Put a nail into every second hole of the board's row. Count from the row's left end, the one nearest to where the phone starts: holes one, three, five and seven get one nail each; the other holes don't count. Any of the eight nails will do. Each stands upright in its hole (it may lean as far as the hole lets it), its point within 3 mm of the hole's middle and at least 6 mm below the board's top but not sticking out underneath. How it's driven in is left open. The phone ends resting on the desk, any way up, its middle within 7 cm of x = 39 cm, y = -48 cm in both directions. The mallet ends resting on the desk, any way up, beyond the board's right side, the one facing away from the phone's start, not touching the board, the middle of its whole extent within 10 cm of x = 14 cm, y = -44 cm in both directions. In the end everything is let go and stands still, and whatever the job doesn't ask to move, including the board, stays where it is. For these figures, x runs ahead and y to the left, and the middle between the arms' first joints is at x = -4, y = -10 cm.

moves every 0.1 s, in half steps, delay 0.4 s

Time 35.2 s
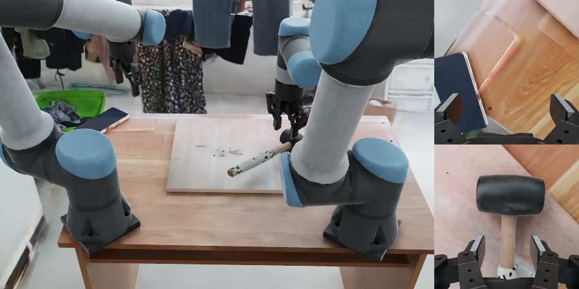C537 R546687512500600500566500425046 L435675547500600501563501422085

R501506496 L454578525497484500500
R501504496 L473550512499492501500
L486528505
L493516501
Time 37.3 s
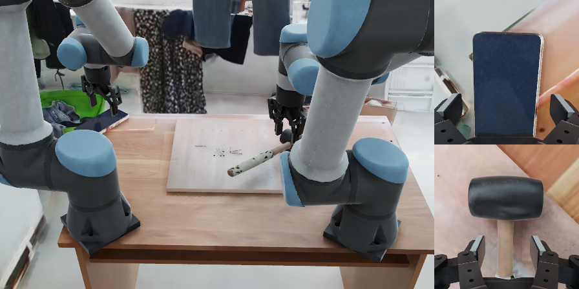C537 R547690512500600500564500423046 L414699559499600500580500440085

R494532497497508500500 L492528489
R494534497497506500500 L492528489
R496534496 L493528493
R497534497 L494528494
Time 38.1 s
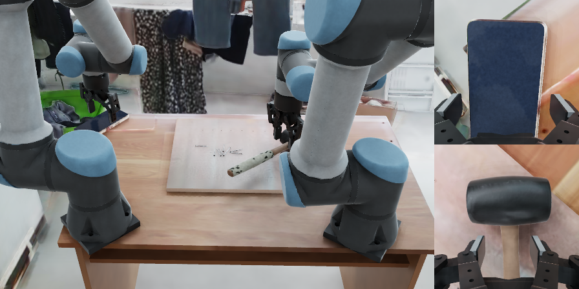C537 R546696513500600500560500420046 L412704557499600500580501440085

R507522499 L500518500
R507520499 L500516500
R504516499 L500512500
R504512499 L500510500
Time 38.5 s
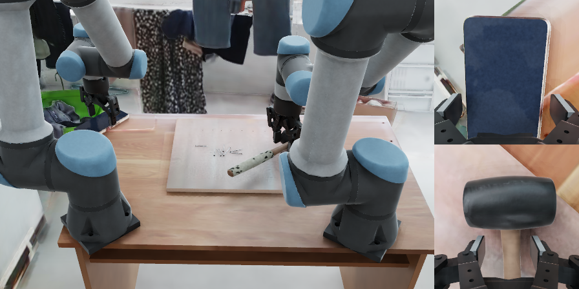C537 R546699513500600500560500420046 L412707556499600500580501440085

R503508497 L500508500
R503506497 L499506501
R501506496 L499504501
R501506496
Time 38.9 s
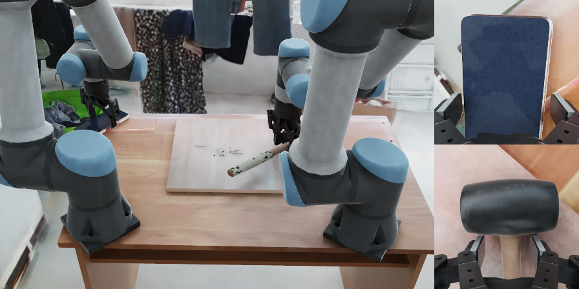C537 R547701513500600500560500420046 L412708556499600500580501440085

R501506496
R500504497
hold
hold
hold
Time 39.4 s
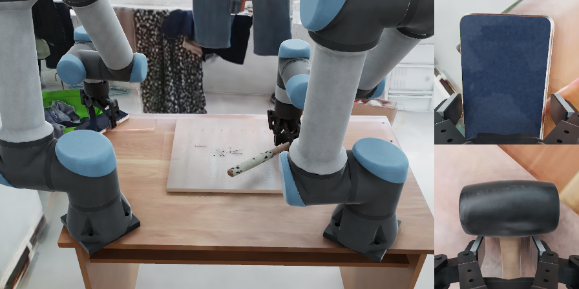C537 R547701513500600500560500420046 L412709556499600500580500440085

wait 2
R500498500500502500460 L501496501501498499460
R500498500500502500460 L501494501501498499460
R500498500500500500460 L501490501500500500460
L500488500
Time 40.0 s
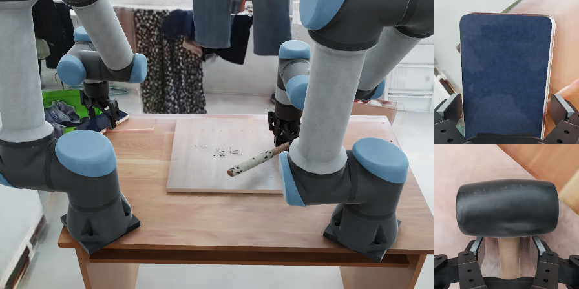C537 R547702513500600500559500420046 L412709556499600500580500440085

R501482501503498500467 L510470499500500500460
R501466501503498500479 L518454499500502500460
R520434503503482500480 L564436497500506500460
R534408506500468500479 L606424498500510500490
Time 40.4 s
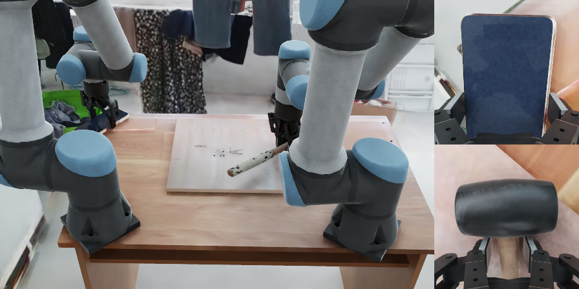C537 R547702513500600499559500419027 L412709556500600500580500440076

R570402521500438500490 L649426496500514500490
R598404536500412500490 L680432493500518500490
R625426552500390500490 L701442492500520500490
R640448562503376500490 L711452491500520500490
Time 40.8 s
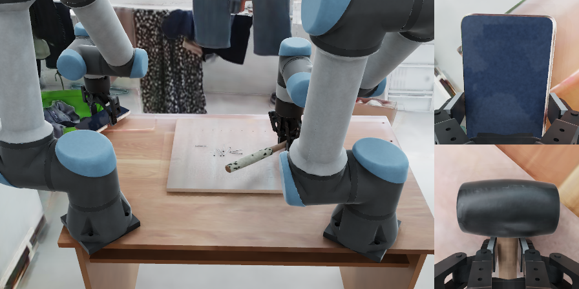C537 R548698513500600500561500421020 L415704556500600500579500439076

R649474556503370500490 L718460490500522500490
R653492547503364500490 L721466490500522500490
R651510510503362500490 L721472490501522499490
R649522476500362500490 L724476490501522499490
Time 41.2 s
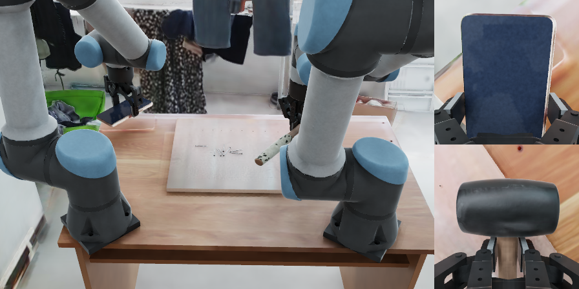C537 R556689515500600499579500439020 L431697556500600500576500435076

R630530447500376500490 L722482489500522500490
R612532423500392500490 L722486489500522500490
R583532422500414500490 L724490487500522500490
R558528430500438500490 L724492487500522500490
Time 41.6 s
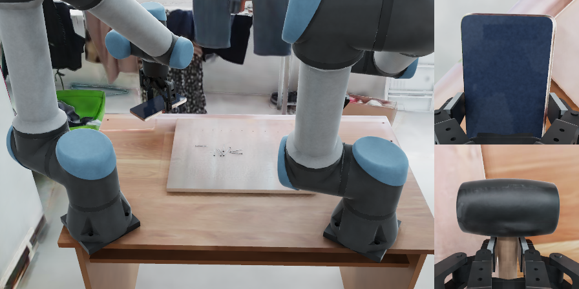C537 R574686521500600500599500490020 L460692556500600500569500428076

R535520453500462500490 L711494488499520501490
R519512471500478500490 L695496489499518501490
R510506485500490500490 L657498490499514501490
R504504493 L622500491499512501490
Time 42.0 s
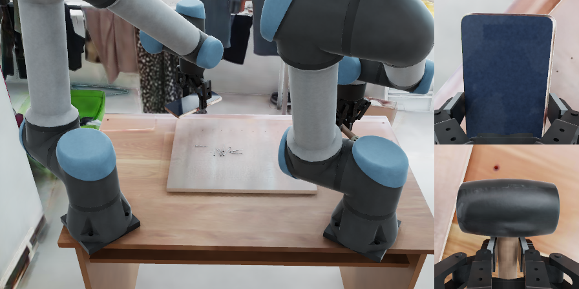C537 R587689514500600500594500534020 L487690555500600500562500422076

R501502496 L581502492500508500490
L550502494
L526502495
L513502496
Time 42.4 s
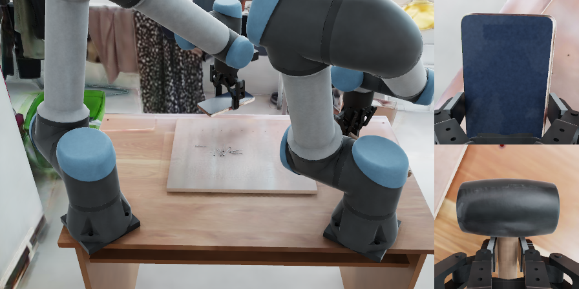C537 R590691510500600500589500545020 L510690554500600500556500417076

L507502496
L506502497
L504500499
hold
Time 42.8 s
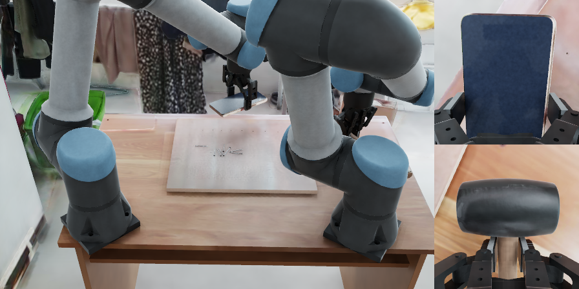C537 R590691509500600500589500545020 L517690554500600500554500416076

hold
hold
hold
hold
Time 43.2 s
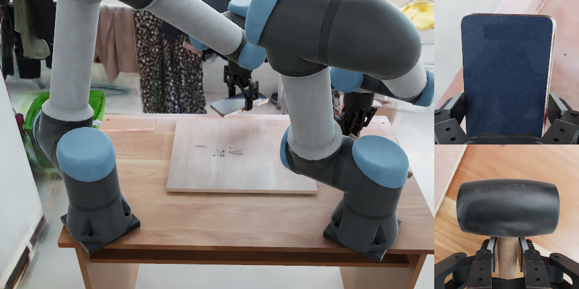C537 R590691509500600500589500545020 L518690553500600500554500416076

R501512501
R501526501
R501542501
R500556500
R500558500
R499556499
R499548499
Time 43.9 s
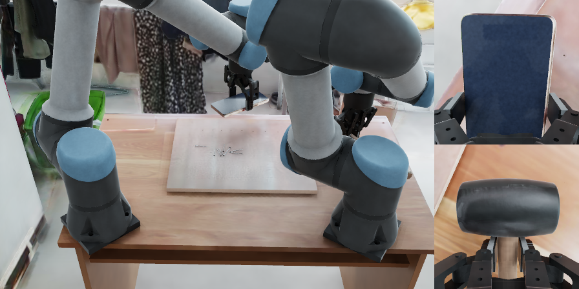C537 R591692509500600500589500545020 L518690553500600500554500416076

R499540499
R499530499
R499524499
R499516499
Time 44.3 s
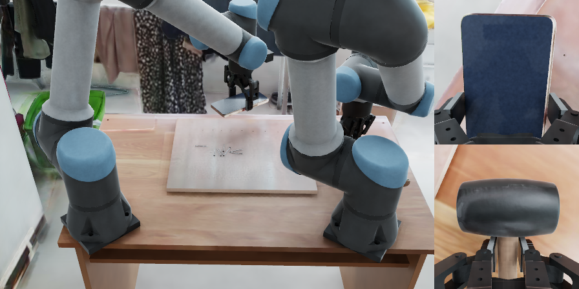C537 R591699510500600500589500545020 L518690553500600500554500416076

R499510499
R499506499
R499504499
hold
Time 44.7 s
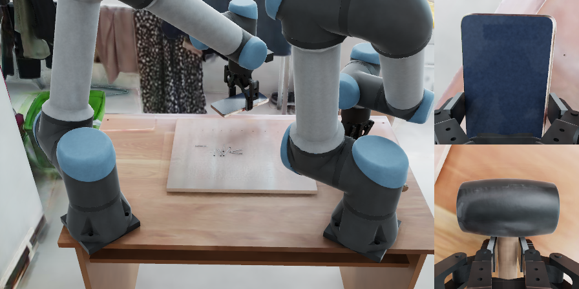C537 R591702510500600500589500545020 L518690553500600500554500416076

hold
hold
hold
hold
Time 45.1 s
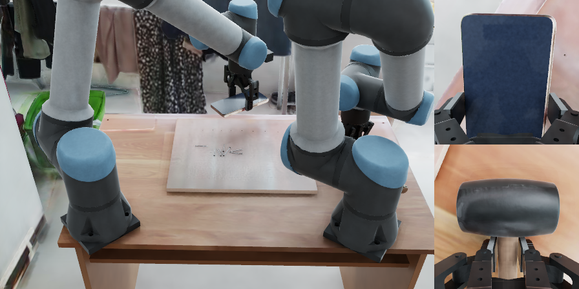C537 R591704510500600500589500545020 L518690553500600500554500416076

R500500500500500500526 L518500499
R500500500500500500526 L537500498500504500490
R500500500500500500526 L584502497500508500490
R500500500500500500526 L627504494500512500490
R503476500500500500521 L666508493500516500490
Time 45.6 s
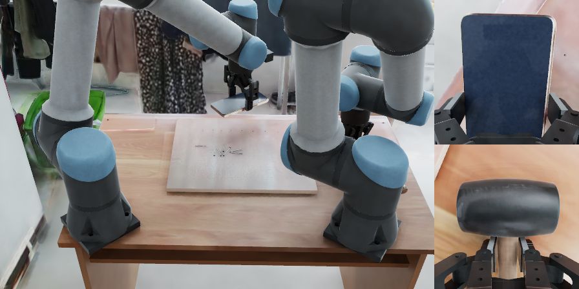C537 R591704509500600500589500545020 L518690553500600500554500416076

R503450500500500500505 L694510491499518501490
R520402503 L710514490499520501490
R537360506 L718516490499522501490
R571332510 L722522489500522500490
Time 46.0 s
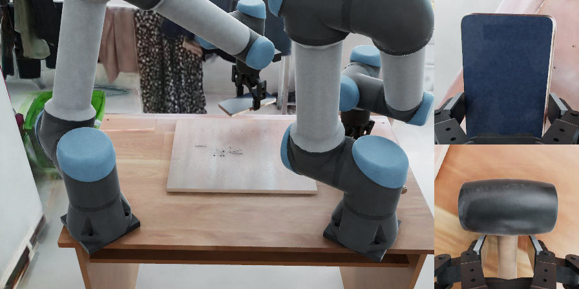C537 R590704509500600500589500545044 L526690553500600500552500414076

R596318513 L724526487500522500490
R626324515 L724534487500522500490
R650334517 L721540487500522500490
R658358517 L715552487500520500490
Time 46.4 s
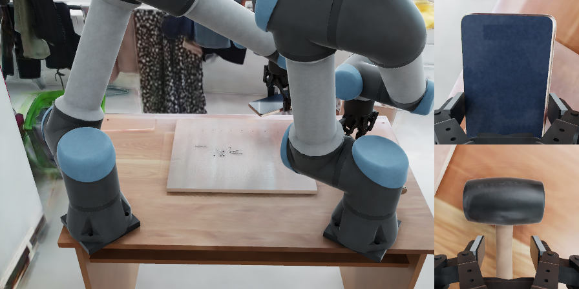C537 R592695510500600500589500545047 L550691553500600500545500411076

R662378519 L708562488500520500490
R638410514 L676572489499516501490
R613436511 L644580489499514501490
R576460507 L599574491499510501490
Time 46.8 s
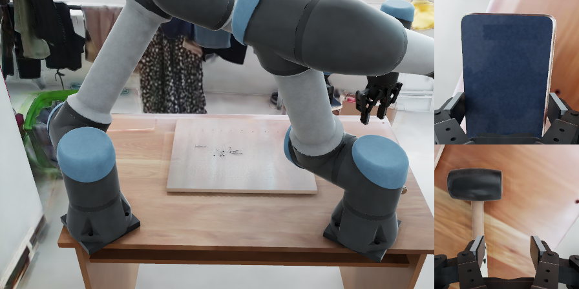C537 R606674512500600500589500545047 L576694552501600500537500407076

R548476504 L564566491500508500490
R527488502 L537548492
R514494500 L521532493
R508496500 L513520493
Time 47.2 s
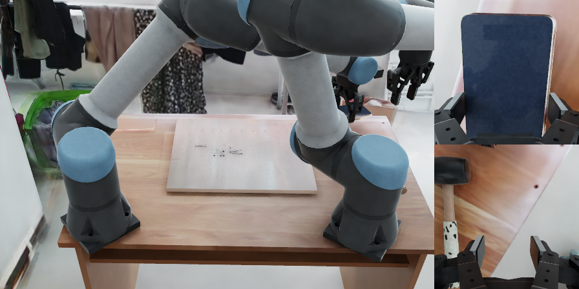C537 R621663514500600500589500545047 L596700552501600500531500405076

R506498500 L509512495
R503498500 L506508494
L504506496
L504506496
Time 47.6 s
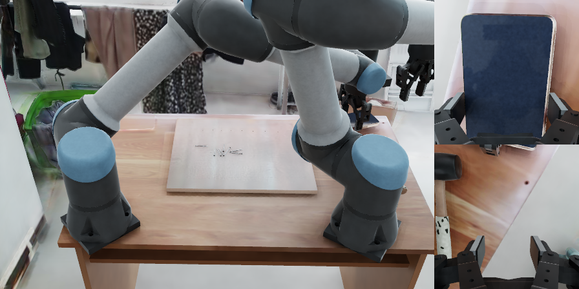C537 R627660514500600500589500545047 L603707551500600500528500404076

L503504497
hold
hold
hold
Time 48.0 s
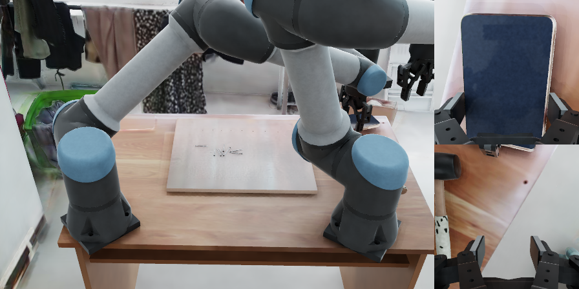C537 R627660514500600500589500545047 L604708551501600500528500404076

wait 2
R500500500500500500463 L499498501500500500514
R500500500500500500463 L499498501500500500509
R500500500500500500463 L499498501500500500509
L499498501500498500509
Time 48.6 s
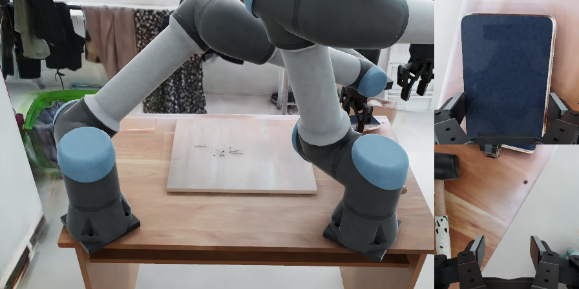C537 R627660514500600500589500545047 L604708551501600500527500404076

R500500500500498500476 L499498501500498500507
R500500500500498500491
hold
hold
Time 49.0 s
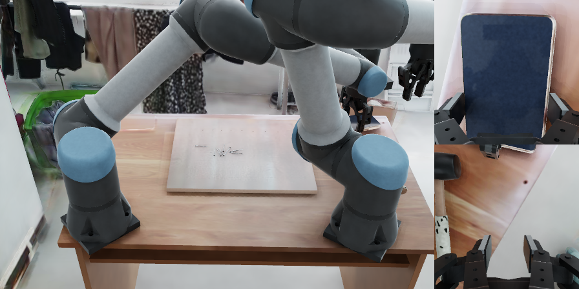C537 R627660514500600500589500545026 L604708551501600500527500404081

hold
hold
hold
hold
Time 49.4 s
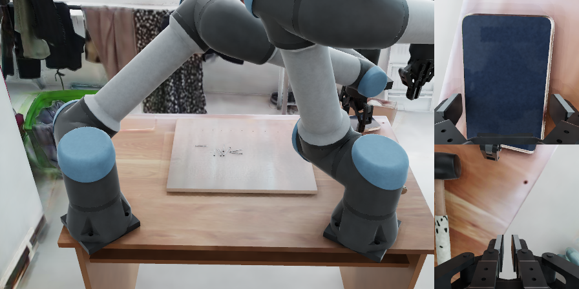C537 R627660514500600500589500545010 L604708551501600500528500404085

hold
R480504500503496503500 L492476500
R462510501503492506500 L484452498
R414524500505480514500 L441422496
R371536499508470523500 L401398495
R332548498509460530500 L356392495
R305556496514452534500 L323394493
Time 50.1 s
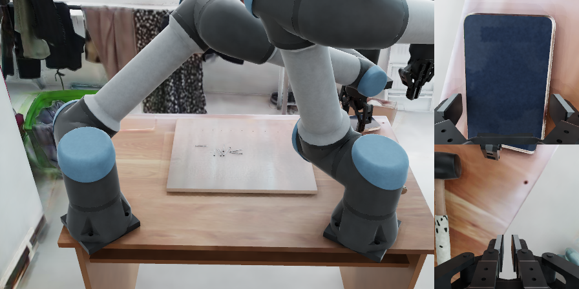C537 R627660514500600500589500546010 L604707551501600500528500404084

R291562496515448536500 L302404491
R282566496516448537500 L288416490
R278568494519448537500 L281426489
R278570494522448537500 L277434490
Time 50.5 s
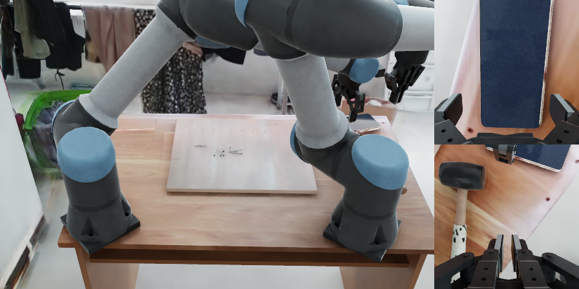C537 R614664514492600502583505556010 L594697550500600500528500404084

R278572494525448537500 L274440490
R279572493526448536500 L272446489
R281576492529450536500 L271450490
R281578492530450535500 L270454489
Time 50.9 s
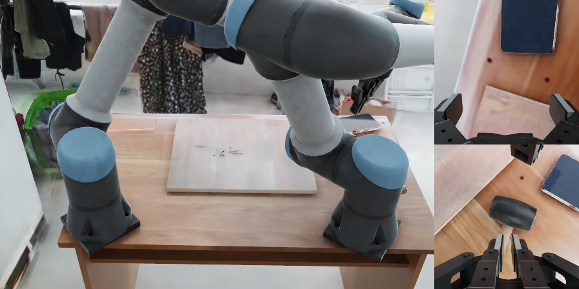C537 R589671514476597506568512573010 L570685550500600500528500404084

R284584492532452533500 L270458489
R285588490532454533500 L270460489
R306590489531460529500 L270462489
R325590488528466526500 L270464489
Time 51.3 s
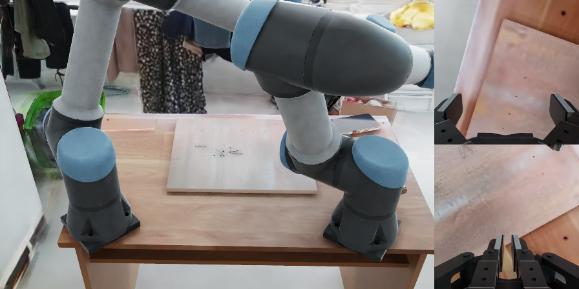C537 R563680514461591509549512586010 L542678549500600500528500404084

R366580488519474520500 L268466487
R401570490514482514500 L268470487
R438548490508488509500 L267472486
R462530492504494507500 L267472486
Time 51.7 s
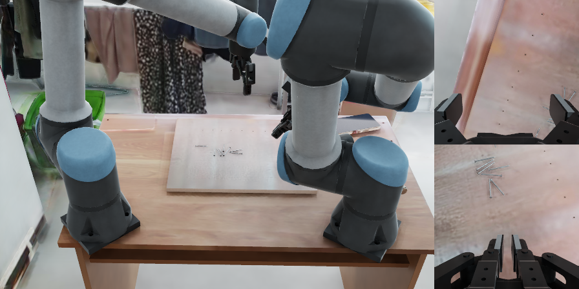C537 R538691514447584512530505595010 L515672548501600500528500404084

R480516494 L267474486
R489508494 L268474484
R493504496 L268476484
R496502496 L268476484
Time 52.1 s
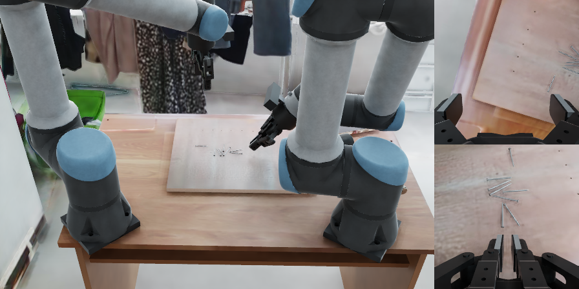C537 R525699514441580513521500598010 L487668547501600500528500404084

R497502497 L270478486
L268480487
L281482486
L292484486
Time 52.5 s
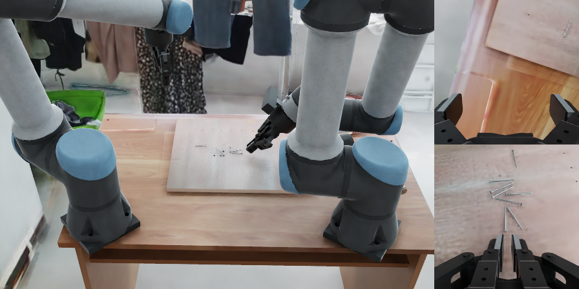C537 R523700513440579513521500598010 L459664546501600501528500404084

L330488488
L366490490
L414492494
L449496496
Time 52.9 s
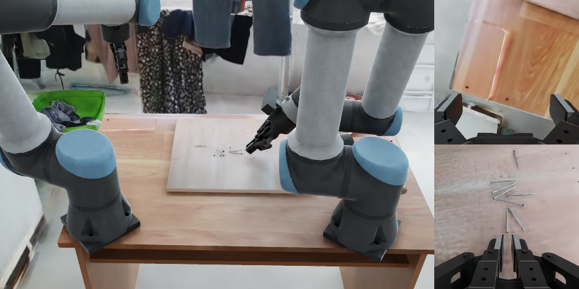C537 R523701513439578513521500598010 L434662545501600501528500404084

L475498500
L489500500
L496500501
hold
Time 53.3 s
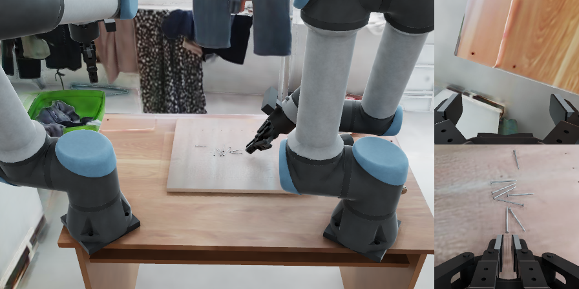C537 R523701513439578513521500598010 L413660543501600500528500404084

hold
hold
hold
hold
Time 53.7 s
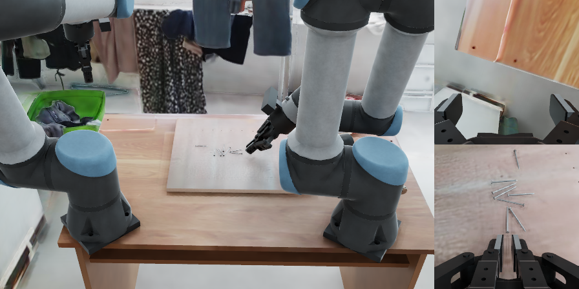C537 R523701513439578513521500598010 L411660543501600500528500404084

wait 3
R493500501
R486500503
R474502505
R467504506
R466508505
R466510505
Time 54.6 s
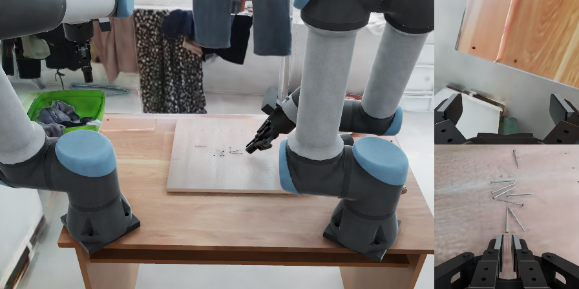C537 R523701513439578513521500598010 L411660543501600500528500404084

R473512504
R480512502
R487512501
R492510500
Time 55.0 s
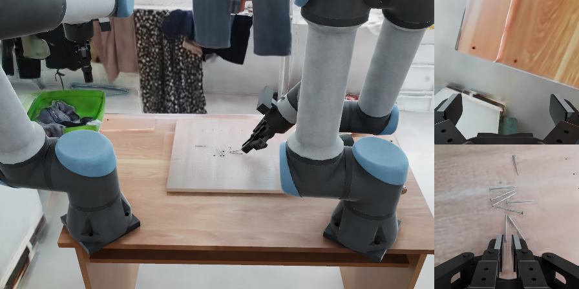C537 R520701514439578513521500598010 L411660543501600500528500404084

R494508500
R496506499
R499504499
hold
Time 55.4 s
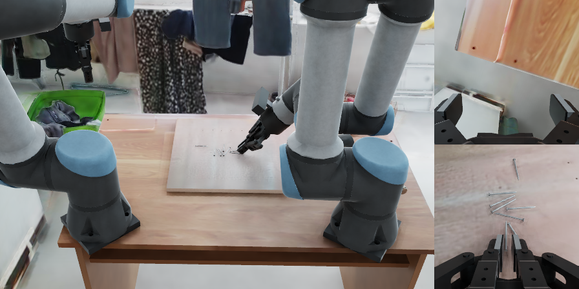C537 R517702514439578513521500598010 L411660543501600500528500404084

hold
hold
R499502499
R497504497
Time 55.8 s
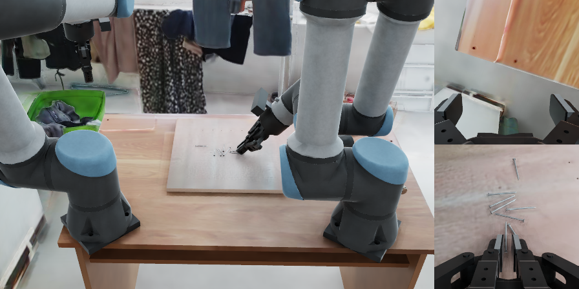C537 R517703514439578513521500598010 L411660543501600500528500404084

R499504499
R499504499
R500504497
R500504497
R500504497
R500502497
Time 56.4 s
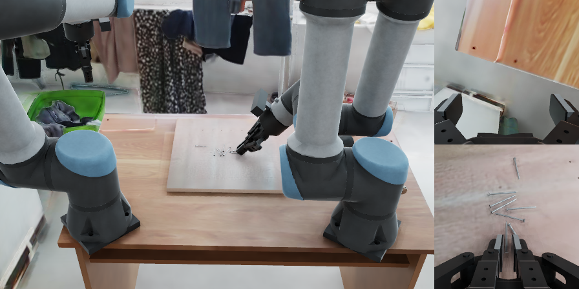C537 R517703514439578513521500598010 L411660543501600500528500404084

hold
R500502497
R500502497
R500502497
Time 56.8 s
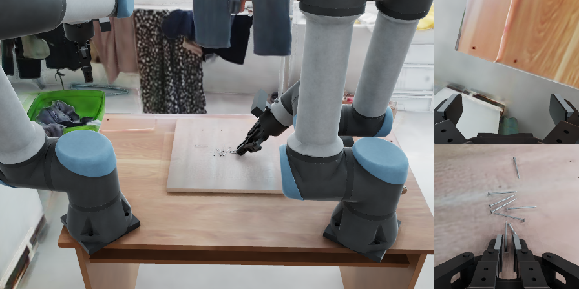C537 R516703514439578513521500598010 L411660543501600500528500404084

R500502497
R500502497
R500502497
R500502497
R500502497499502499490
R500502497499502499490
R501502496499502499490
R501502496
R501500496
R501500496
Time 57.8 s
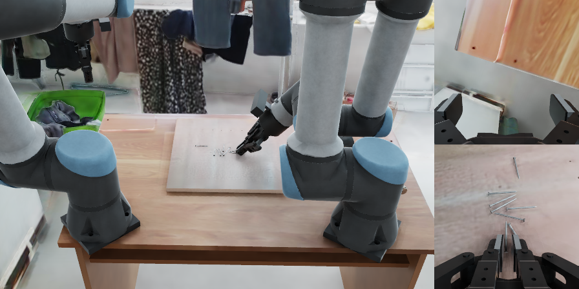C537 R516703514439578513521499598010 L411660543501600500528500404084

R501500496
R501498496
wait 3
R497486503492504500496
R493472510483508500496
